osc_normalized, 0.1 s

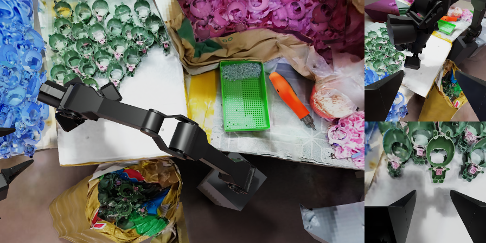R 281 21 93, 34 13 -93, 41 -91 2, 59. L 134 137 292, 36 -69 -63, -88 -47 1, 86. Camera -26 -215 905, 26 -4 -96, -15 -99 0

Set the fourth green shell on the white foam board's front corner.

[0.027, -0.007, -0.005, -0.003, -0.012, -0.014, -0.36, 0.000, 0.000, 0.000, 0.000, 0.000, 0.000, -1.00]
